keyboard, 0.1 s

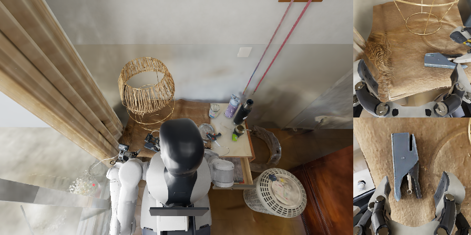R -190 1287 495, -53 81 25, 41 -1 91, 78. L -341 1198 447, 27 29 92, 96 0 -28, 126. Camera 1348, -1 86 50, 100 1 0

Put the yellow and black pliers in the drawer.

R> d17 f2 w1 i1 e3
